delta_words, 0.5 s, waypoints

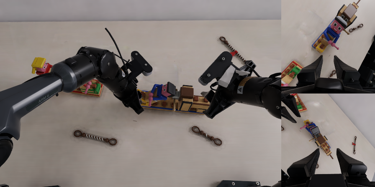R 192 491 282, -22 82 53, 66 -27 70, 52. L -17 574 291, 34 94 8, 51 -11 -86, 34. Camera 698, 0 88 47, 100 0 0

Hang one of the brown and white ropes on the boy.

R right 0 tipaway 0 open 1 L left 110 down 50 near 75 tipaway 4 cw 39 tipleft 19 open 1
